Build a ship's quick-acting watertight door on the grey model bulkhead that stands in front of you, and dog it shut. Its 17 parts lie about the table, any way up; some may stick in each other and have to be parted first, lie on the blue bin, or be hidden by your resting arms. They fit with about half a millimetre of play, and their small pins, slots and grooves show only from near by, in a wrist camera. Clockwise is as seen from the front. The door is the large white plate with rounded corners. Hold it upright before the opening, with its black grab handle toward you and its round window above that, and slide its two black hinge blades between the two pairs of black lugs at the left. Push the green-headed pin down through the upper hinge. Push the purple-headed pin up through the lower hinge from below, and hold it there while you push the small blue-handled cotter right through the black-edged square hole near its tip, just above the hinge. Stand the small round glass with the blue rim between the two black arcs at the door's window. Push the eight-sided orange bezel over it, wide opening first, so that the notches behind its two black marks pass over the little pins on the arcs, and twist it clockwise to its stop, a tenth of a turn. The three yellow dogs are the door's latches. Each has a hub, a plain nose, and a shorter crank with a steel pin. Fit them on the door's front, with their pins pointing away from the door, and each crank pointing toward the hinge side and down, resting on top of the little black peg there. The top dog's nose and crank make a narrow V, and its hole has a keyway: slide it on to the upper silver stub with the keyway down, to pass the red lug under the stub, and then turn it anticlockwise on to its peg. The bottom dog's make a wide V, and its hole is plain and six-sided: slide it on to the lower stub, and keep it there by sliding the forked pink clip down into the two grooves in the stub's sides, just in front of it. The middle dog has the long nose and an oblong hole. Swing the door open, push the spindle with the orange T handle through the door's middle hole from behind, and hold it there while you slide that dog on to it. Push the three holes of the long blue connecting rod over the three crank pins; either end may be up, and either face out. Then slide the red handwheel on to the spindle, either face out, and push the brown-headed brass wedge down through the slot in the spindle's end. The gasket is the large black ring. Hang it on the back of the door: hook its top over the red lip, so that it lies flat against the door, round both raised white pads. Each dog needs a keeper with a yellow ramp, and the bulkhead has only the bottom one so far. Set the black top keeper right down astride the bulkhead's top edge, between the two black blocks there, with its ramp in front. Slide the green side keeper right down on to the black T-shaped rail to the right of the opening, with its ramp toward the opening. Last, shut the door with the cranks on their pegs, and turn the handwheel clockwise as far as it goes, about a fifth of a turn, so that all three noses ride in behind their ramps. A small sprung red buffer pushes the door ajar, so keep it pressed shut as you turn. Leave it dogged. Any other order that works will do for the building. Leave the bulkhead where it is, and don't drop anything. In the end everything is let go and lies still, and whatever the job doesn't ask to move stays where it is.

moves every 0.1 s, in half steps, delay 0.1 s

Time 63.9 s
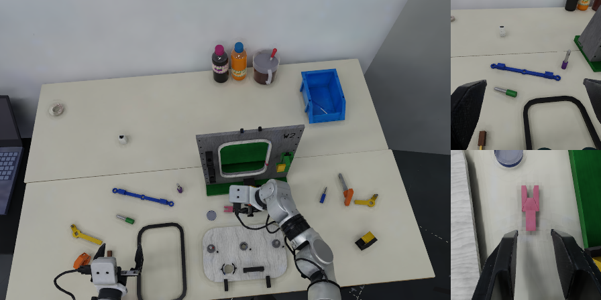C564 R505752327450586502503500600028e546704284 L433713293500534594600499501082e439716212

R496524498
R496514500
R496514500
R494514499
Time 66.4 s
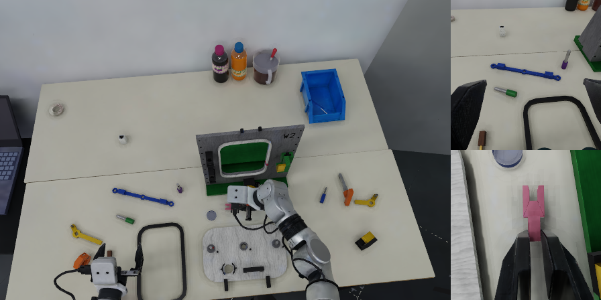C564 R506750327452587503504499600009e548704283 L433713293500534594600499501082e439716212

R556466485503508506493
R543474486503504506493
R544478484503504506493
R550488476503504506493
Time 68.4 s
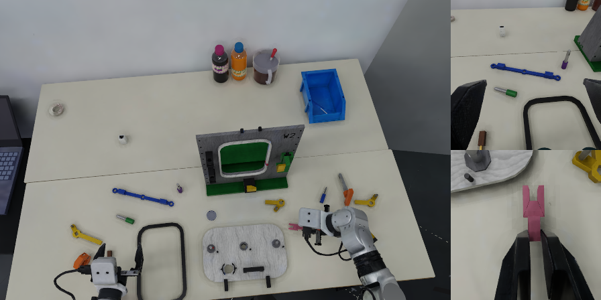C564 R551750311451587508513498599009e582704262 L433713293500534594600499501082e439716212

R510516499
R512518499
R510514499e504494500
R508508499e504492500
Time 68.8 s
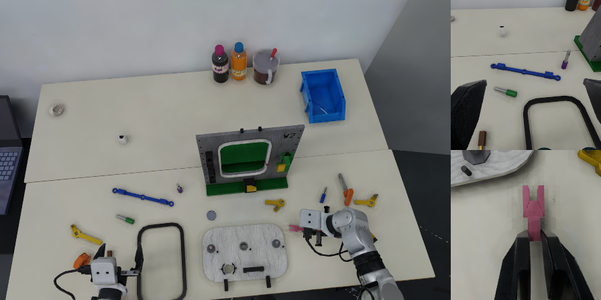C564 R552752311450587507512499599009e581705262 L433713293500534594600499501082e439716212

R506502499
R504498502
R506498503
R506498503
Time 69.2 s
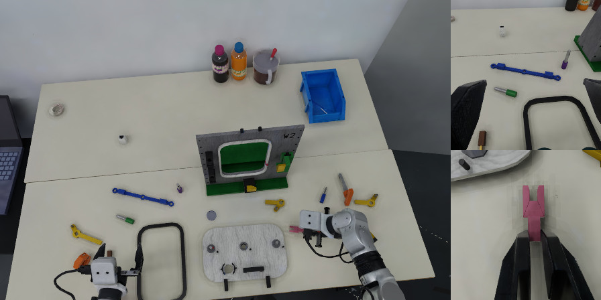C564 R552753310451587507512499599009e581704262 L433713293500534594600499501082e439716212

R506498503
R504498502
R504498502
hold
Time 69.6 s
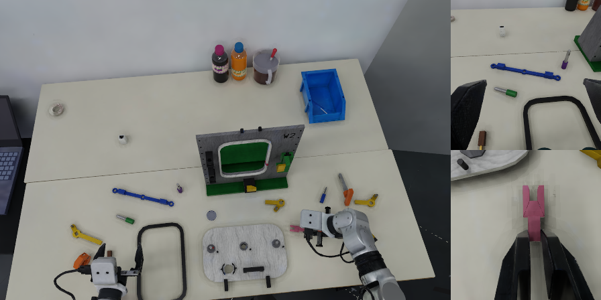C564 R552753311450587507513499599009e582704262 L433713293500534594600499501082e439716212

hold
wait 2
R500506498
R500512498500500498492
R500516500
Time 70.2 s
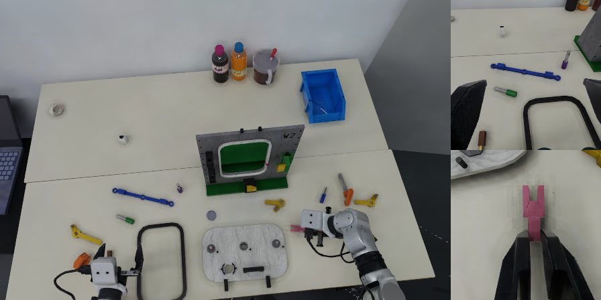C564 R553753311451587508514499599009e582704261 L433713293500534594600499501082e439716212

R500520500
R498516498
R498510498
R498506498
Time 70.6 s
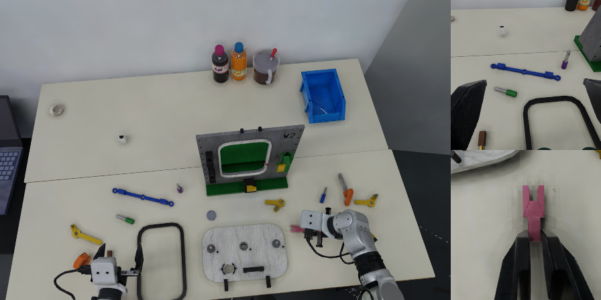C564 R553755311451587508514499599009e581705261 L433713293500534594600499501082e439716212

R498506498
R496506498
R498504498
hold
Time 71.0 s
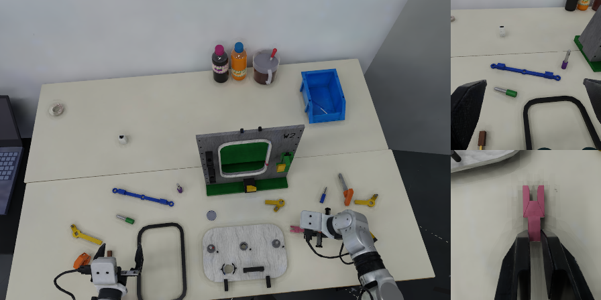C564 R553756311451587508514499599009e581705261 L433713293500534594600499501082e439716212

hold
hold
R500500500500500500520
R500500500500500500520
R500500500500500500515
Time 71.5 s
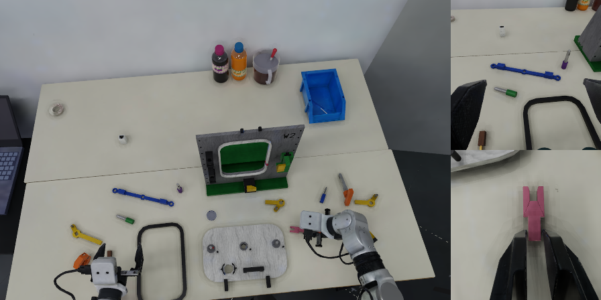C564 R553756310451587508513499599019e581705261 L433713293500534594600499501082e439716212

hold
R508484499
R518468498
R524456496
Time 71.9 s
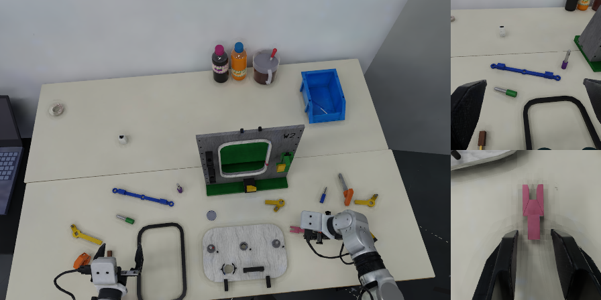C564 R554755310452587508513499599028e581704261 L433713293500534594600499501082e439716212

R522452496
R512468497
R504482500
R500492502
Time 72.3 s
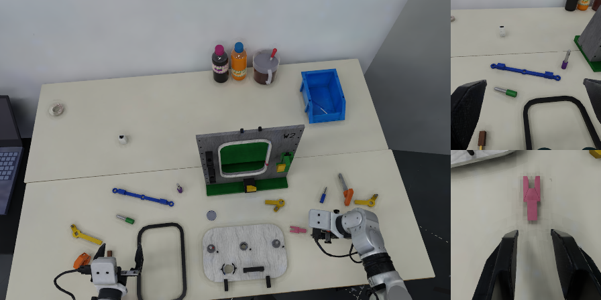C564 R557749310452587508513499599028e584701260 L433713293500534594600499501082e439716212

R500492502
R500492502
R500492502
R500494502
hold
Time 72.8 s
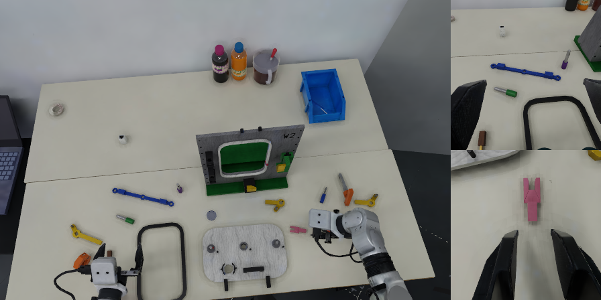C564 R557749310451587508514499599028e584701260 L433713293500534594600499501082e439716212

hold
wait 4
L501508506495510508460
L501516512488518517460
L495522516482522526463
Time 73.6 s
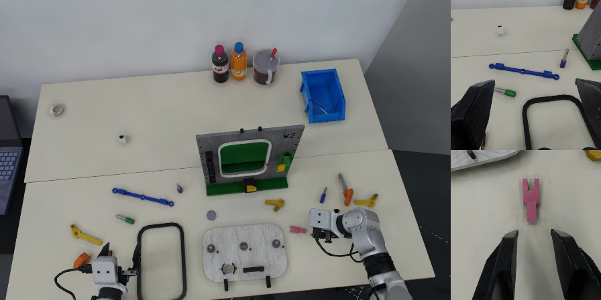C564 R557748310451587508514499599028e584701260 L434714294503537593600503495049e437713213

L491522515481522530482
L491524515479524530493
L490522517481524530500
L490522517481524530500
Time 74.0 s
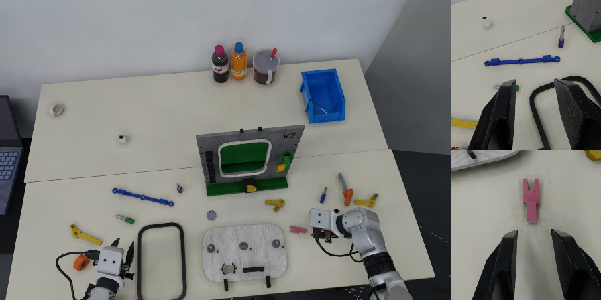C564 R557748310451587508514499599028e584701260 L434717297510548587596516479031e432707214

L491522515481524530500
L489522515481524532500
L488520517481524532500
L488518517481524532500
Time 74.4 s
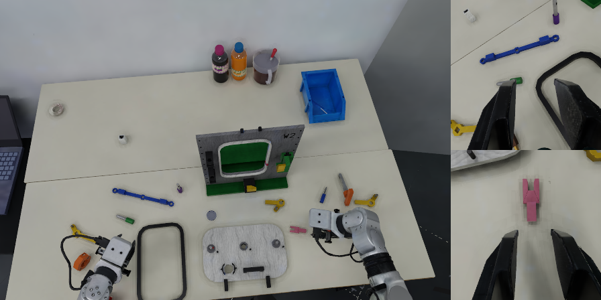C564 R557748310451587508514499599028e584701260 L434722299514563577586531459031e428698219

L488516517481526532500
L488518517483526531500
L488516519483526533500
L486518517483524533500
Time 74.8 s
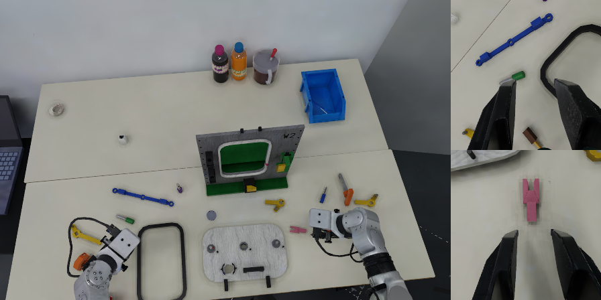C564 R557748310451587508514499599028e584701260 L433725301514573567572539442031e426690225

L485520515481522532500
L485522513481522530500
L483528509477520528500
L483530509477522530500
